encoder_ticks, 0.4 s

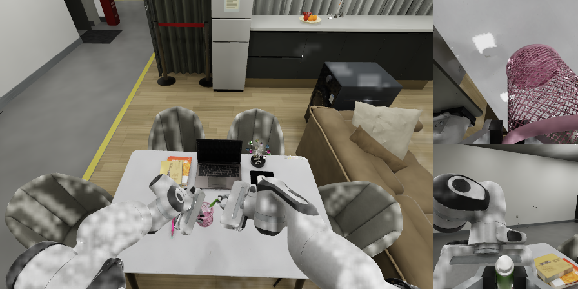R joints 13 -19 8 -154 114 124 -92, 402 -19 359, 32 93 -19, 95 -32 0, 13. L joints -3 -5 -17 -145 -54 128 -10, 388 61 225, -17 -60 -78, 96 -28 0, 8. Camera -44 -16 1135, 70 1 -71, 1 -100 0
2194,1829,2142,297,3341,3455,1003,13,2011,1987,1855,404,1437,3502,1931,8

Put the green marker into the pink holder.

2200,1958,2166,330,3417,3442,884,0,2011,1987,1855,404,1437,3502,1931,0
